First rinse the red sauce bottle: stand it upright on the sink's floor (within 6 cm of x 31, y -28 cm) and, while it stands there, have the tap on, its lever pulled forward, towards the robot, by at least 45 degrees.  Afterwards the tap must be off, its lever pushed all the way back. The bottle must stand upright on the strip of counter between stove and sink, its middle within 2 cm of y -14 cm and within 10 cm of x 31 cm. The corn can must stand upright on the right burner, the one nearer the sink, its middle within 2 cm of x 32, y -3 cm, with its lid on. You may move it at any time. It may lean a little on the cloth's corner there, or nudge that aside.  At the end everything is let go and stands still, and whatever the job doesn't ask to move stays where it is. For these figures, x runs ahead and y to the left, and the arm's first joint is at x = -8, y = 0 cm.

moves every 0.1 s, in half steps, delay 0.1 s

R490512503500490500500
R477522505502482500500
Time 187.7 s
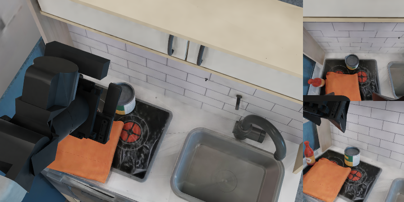C564 R479660322526569568593501464074

R461540507502468498500
R445562506500456500500
R434578507498448500493
R432578511500444500493
R432574513502442500495
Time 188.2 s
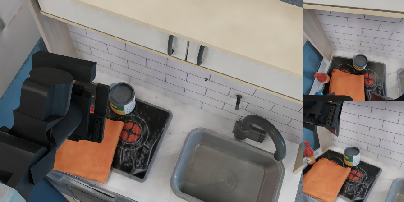C564 R472667324512567573599500483063

R432568513504442499500
R432564513504442499500
R430566510504440499500
R430568512504440499494
R434572511504444501494
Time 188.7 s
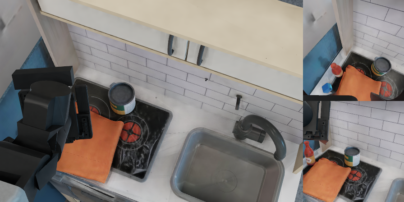C564 R462676326489564576599499515062

R449564507500456502500
R458566508496468501500
R466562511496476501500
R466564509494480501500
R471566506492486503500
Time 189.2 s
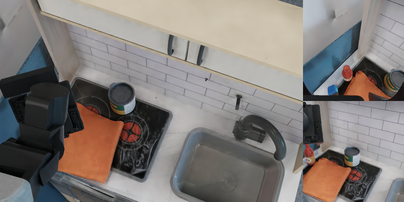C564 R456681330476561576595497532059

R476562501492488503500
R480554495492490503500
R482552496489492505500
R480554495489492505500
R478558497487492504500
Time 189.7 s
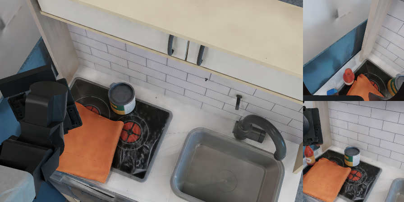C564 R454684333475560576594496534059

R478558497487494504500
R483556492487494504500
R486552488487496504500
R488548484487498504500
R488548482487498504500
